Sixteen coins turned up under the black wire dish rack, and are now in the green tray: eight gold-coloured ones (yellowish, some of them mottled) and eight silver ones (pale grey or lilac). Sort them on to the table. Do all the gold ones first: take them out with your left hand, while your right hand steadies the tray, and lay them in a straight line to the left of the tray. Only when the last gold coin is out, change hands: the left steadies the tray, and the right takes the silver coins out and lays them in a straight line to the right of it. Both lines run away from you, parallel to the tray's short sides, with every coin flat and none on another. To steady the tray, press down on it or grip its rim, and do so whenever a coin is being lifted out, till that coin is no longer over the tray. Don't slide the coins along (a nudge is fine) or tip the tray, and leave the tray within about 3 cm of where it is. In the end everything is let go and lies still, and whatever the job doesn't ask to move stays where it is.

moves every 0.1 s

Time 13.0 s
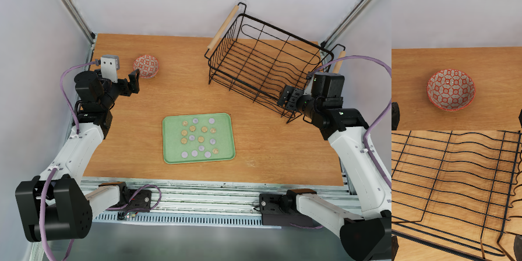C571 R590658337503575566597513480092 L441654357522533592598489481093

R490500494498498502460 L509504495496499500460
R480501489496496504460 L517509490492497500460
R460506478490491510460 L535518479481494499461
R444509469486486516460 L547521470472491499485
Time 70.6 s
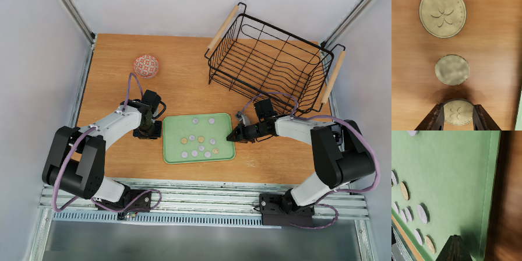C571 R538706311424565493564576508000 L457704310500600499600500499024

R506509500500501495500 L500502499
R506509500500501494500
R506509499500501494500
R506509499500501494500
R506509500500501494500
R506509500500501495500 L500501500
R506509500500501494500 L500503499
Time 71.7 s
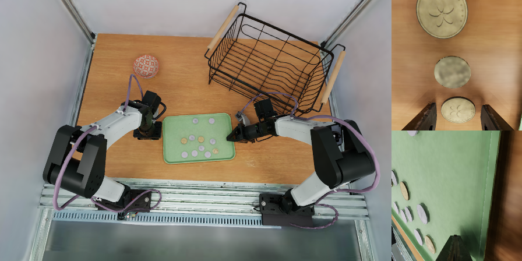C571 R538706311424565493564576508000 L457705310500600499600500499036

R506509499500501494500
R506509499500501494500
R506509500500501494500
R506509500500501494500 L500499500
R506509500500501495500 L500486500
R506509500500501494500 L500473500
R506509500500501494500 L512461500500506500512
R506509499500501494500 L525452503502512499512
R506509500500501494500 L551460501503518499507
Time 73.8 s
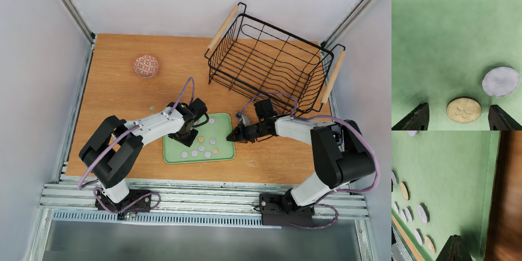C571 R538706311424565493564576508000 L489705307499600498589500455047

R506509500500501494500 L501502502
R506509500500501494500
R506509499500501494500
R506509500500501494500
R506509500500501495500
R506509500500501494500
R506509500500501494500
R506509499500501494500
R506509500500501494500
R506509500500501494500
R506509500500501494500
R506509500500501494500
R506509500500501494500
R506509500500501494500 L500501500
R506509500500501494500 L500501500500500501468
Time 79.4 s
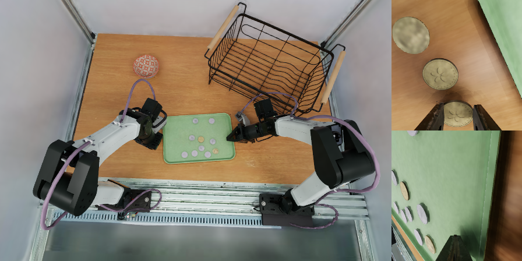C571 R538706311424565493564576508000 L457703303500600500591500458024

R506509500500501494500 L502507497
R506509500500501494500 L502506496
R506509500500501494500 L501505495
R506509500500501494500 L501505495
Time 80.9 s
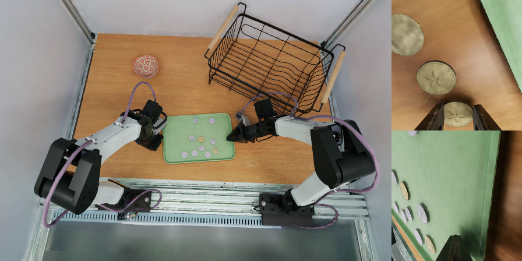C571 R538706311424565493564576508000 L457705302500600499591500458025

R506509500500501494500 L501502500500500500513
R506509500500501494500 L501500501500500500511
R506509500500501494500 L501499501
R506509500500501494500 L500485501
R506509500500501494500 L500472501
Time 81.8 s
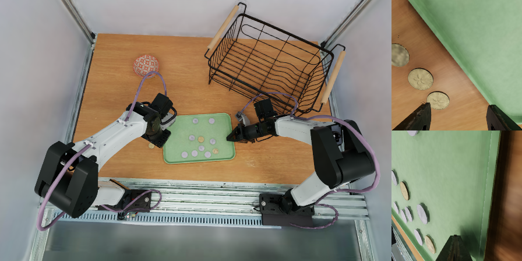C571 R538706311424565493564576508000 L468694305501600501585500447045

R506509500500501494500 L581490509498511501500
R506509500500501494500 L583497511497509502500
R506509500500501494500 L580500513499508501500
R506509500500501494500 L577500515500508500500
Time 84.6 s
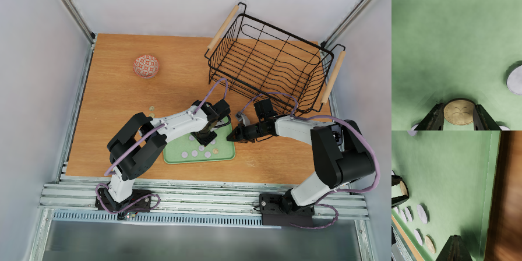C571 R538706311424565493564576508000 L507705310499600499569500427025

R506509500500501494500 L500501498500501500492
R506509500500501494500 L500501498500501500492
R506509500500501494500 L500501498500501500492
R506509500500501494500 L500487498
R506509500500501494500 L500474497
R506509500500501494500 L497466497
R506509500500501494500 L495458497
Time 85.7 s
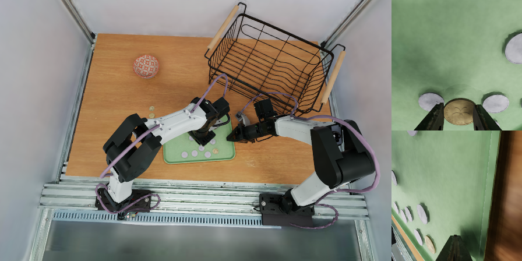C571 R538706311424565493564576508000 L504700308496600496569500427025

R506509500500501494500 L506477504503500497490
R506509500500501494500 L506478504504500496490
R506509500500501494500 L506480504504500496490
R506509500500501494500 L504485502503500497490
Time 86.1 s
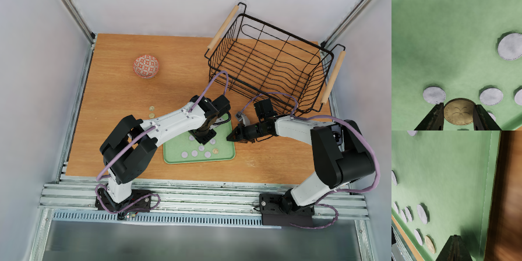C571 R538706311424565493564576508000 L505695309499600498569500427025

R506509500500501494500 L503492501
R506509500500501494500
R506509500500501494500 L500504499
R506509500500501494500 L500505499
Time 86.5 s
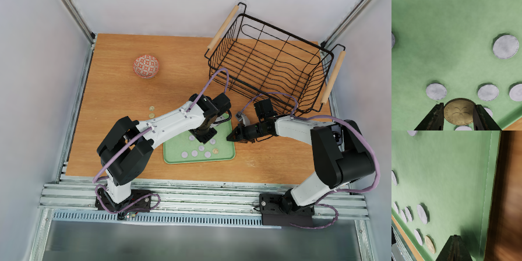C571 R538706311424565493564576508000 L505693309500600500569500427025

R506509500500501494500 L500504499
R506509500500501494500 L500504499
R506509500500501494500 L500504500
R506509500500501494500 L500504500
R506509500500501494500 L500504500
R506509500500501494500 L500504500
R506509500500501494500 L500504500
R506509500500501494500 L481503493499497501490
R506509500500501494500 L463501487500495500490
R506509500500501494500 L437499477500492500490
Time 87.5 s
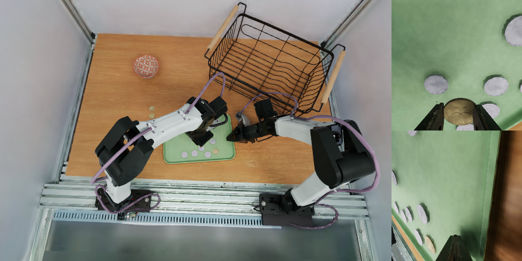C571 R538706311424565493564576508000 L499697305496600496570500428025

R506509500500501494500 L423489476502489498490
R506509500500501494500 L421483479505488496490
R506509500500501494500 L421486478505489496490
R506509500500501494500 L426501477503490497490
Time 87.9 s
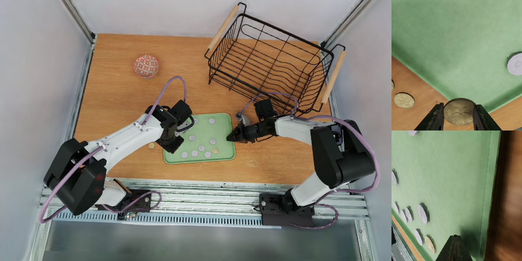C571 R538706311424565493564576508000 L473693298498600498580500440025

R506509500500501494500 L430514477502491498490
R506509500500501494500 L455526485501493499490
R506509500500501494500 L478532492501495499490
R506509500500501494500 L496527500502499498490
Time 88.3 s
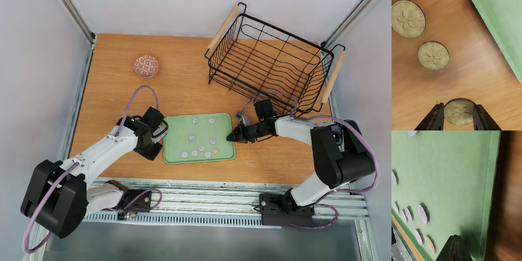C571 R538706311424565493564576508000 L457699292498600496586500450025

R506509500500501494500 L502522504503500498490
R506509500500501494500 L502515503503501498490
R506509500500501494500 L502511502
R506509500500501494500 L501508500
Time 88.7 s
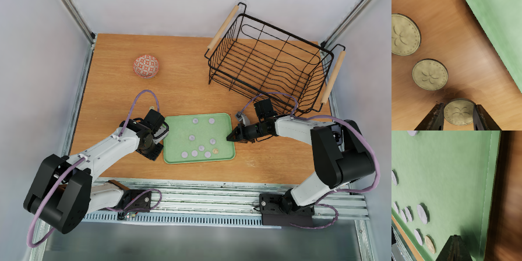C571 R538706311424565493564576508000 L458703294499600499586500450025

R506509500500501494500 L500506499
R506509500500501494500 L500505497
R506509500500501494500 L499505496
R506509500500501494500 L499505495
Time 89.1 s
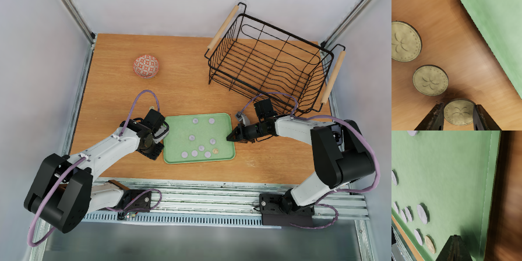C571 R538706311424565493564576508000 L458704294500600500586500450025

R506509500500501494500 L499505495
R506509500500501494500 L499504495
R506509500500501494500 L500502498
R506509500500501494500
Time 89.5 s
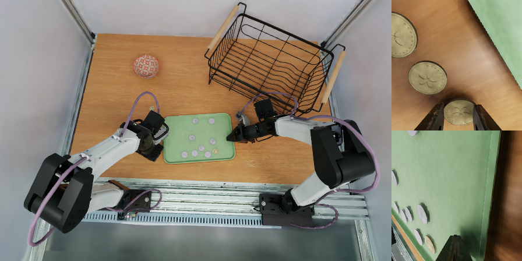C571 R538706311424565493564576508000 L457705293499600499586500449025

R506509500500501494500
R506509500500501494500
R506509500500501494500
R506509500500501494500
R506509500500501494500 L500502499
R506509500500501494500 L500503499
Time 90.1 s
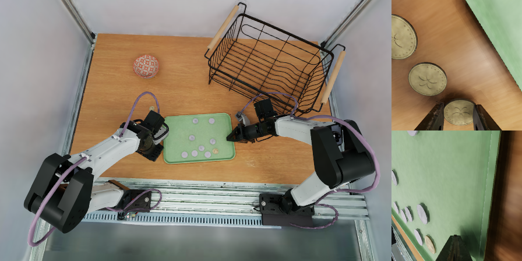C571 R538706311424565493564576508000 L457705293499600500586500449025

R506509500500501494500 L500503499499500500514
R506509500500501494500 L501502500500500500513
R506509500500501494500 L501500500500500500511
R506509500500501494500 L501499501
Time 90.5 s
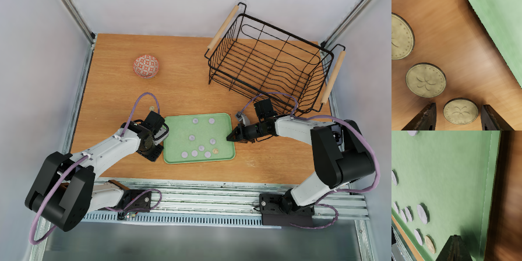C571 R538706311424565493564576508000 L457706293499600499586500449036

R506509500500501494500 L500485501
R506509500500501494500 L500472501
R506509500500501494500 L514460502500498499510
R506509500500501494500 L528452505502496499510
R506509500500501494500 L553464505501493499506
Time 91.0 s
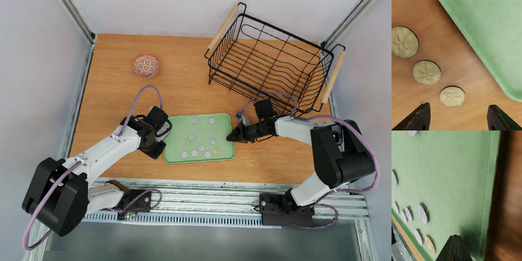C571 R538706311424565493564576508000 L463696295500600501585500448046

R506509500500501494500 L570479502499490500500
R506509500500501494500 L581492502498486501500
R506509500500501494500 L584497504498483501500
R506509500500501494500 L586495508500481500500
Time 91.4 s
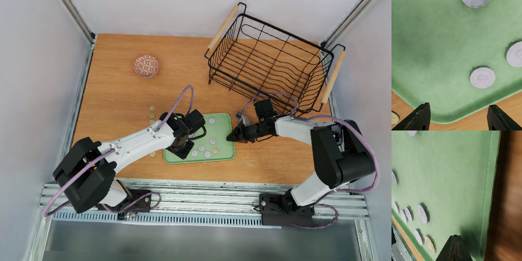C571 R538706311424565493564576508000 L489695295498600499587501450046

R506509500500501494500 L587492510501481499500
R506509500500501494500 L583496509500482499500
R506509500500501494500 L578500506500482500500
R506509500500501494500 L551511503499484501500
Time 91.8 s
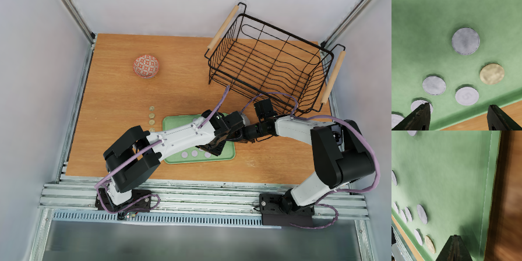C571 R538706311424565493564576508000 L517696297500600500592500461046

R506509500500501494500 L529519500499485502500
R506509500500501494500 L507519499499489502500
R506509500500501494500 L504514502500492500500
R506509500500501494500 L504510503501495498500
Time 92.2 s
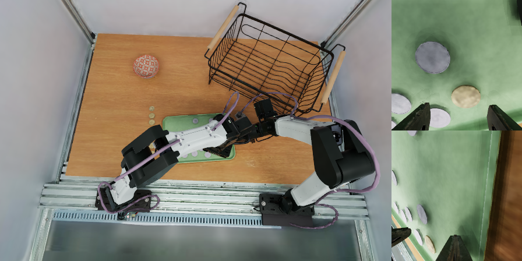C571 R538706311424565493564576508000 L521702296498600499595501468046

R506509500500501494500 L502509502501496499500
R506509500500501494500 L501509501501497500500
R506509500500501494500 L501508501500497500500
R506509500500501494500 L500505501
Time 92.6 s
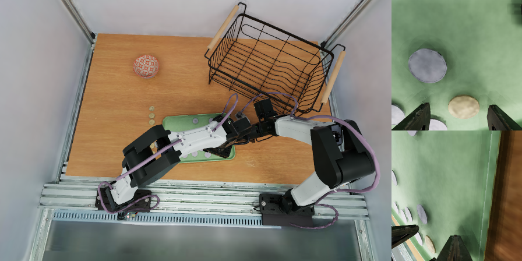C571 R538706311424565493564576508000 L522705296499600499595501469046

R506509500500501494500 L500503501
R506509500500501494500
R506509500500501494500
R506509500500501494500
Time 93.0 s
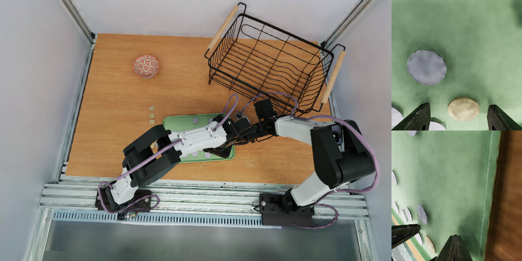C571 R538706311424565493564576508000 L522705296499600499595501469046

R506509500500501494500
R506509500500501494500
R506509500500501494500
R506509500500501494500
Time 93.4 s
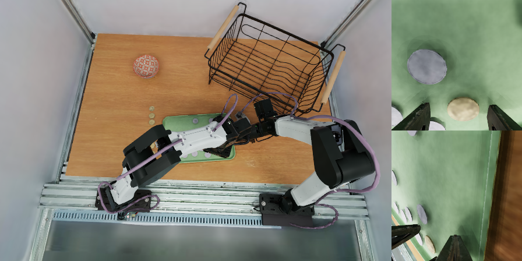C571 R538706311424565493564576508000 L522705296499600499596501471046

R506509500500501494500
R506509500500501494500
R506509500500501494500
R506509500500501494500
R506509500500501494500 L499501501501500500470
R506509500500501494500 L499501501501500500470
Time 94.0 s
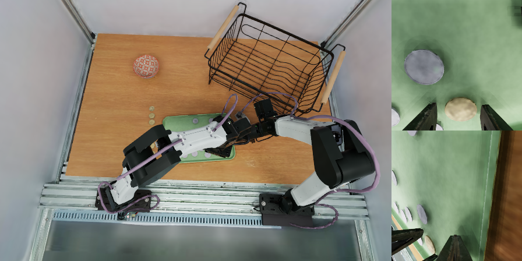C571 R538706311424565493564576508000 L522705296500600499596500471029

R506509500500501494500 L498501500501500501481
R506509500500501494500 L497501500500500501494
R506509500500501494500 L497501500500500501494
R506509500500501494500 L497501500500500501494
R506509500500501494500 L497487500500500501504
R506509500500501494500 L498474500
R506509500500501494500 L495466499
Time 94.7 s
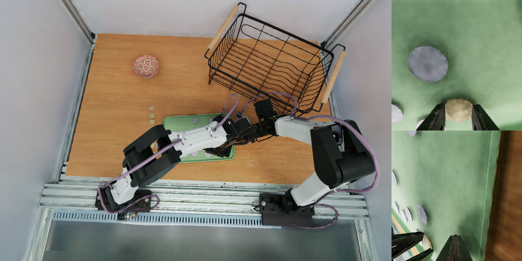C571 R538706311424565493564576508000 L521704295498600498596502471023

R506509500500501494500 L495458500
R506509500500501494500 L498463501502500498500
R506509500500501494500 L500466502502500496500
R506509500500501494500 L504470505503500495500
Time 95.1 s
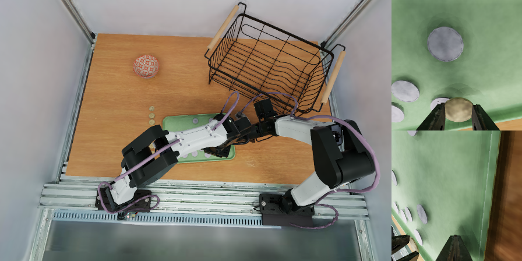C571 R538706311424565493564576508000 L519701294494600496595505471023

R506509500500501494500 L506472505503500494500
R506509500500501494500 L507474506503500494500
R506509500500501494500 L507474506504500494500
R506509500500501494500 L507476506503500494500
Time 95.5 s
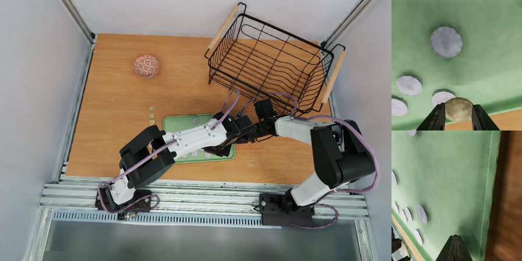C571 R538706311424565493564576508000 L519697295496600498596503471023

R506509500500501494500 L504483504502500496500
R506508500500501494500 L501494501
R506509500500501494500 L499503499
R506509500500501494500 L499506498
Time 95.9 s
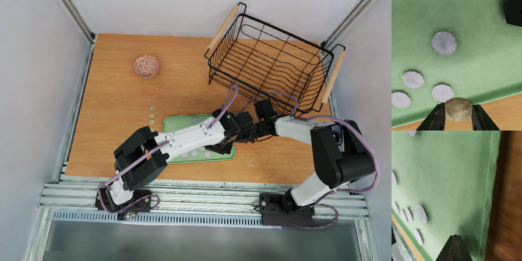C571 R538706311424565493564576508000 L520693296500600500596500471023

R506509500500501494500 L499506498
R506509500500501494500 L500506498
R506509500500501494500 L500505499
R506509500500501494500 L500505499
R506509500500501494500 L499505499
R506509500500501494500 L499505499
R506509500500501494500 L499505499
R506509500500501494500 L500505499
R506509500500501494500 L500504499
